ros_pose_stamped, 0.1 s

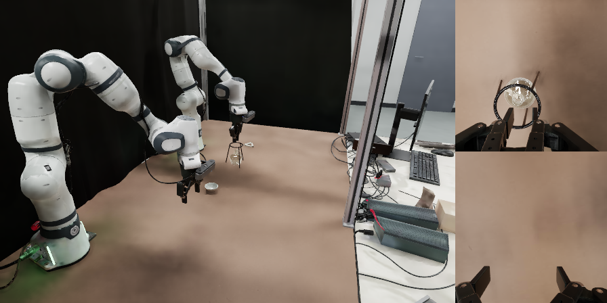R 340 -189 111, 0 0 -100, -15 -99 0, 88. L 350 384 166, -2 0 -100, -12 -99 0, 30. Camera 826 -1097 767, -31 86 -40, 94 33 0
right_pose: {position: {x: 0.3400, y: -0.1894, z: 0.1111}, orientation: {x: -0.997, y: 0.075, z: -0.001, w: 0.001}}
right_gripper: {position: 0.0878}
left_pose: {position: {x: 0.3503, y: 0.3836, z: 0.1664}, orientation: {x: -0.998, y: 0.063, z: 0.010, w: 0.001}}
left_gripper: {position: 0.0297}

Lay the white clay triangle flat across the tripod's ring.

left_pose: {position: {x: 0.3432, y: 0.4356, z: 0.1719}, orientation: {x: -0.997, y: 0.079, z: -0.002, w: -0.001}}
left_gripper: {position: 0.0252}
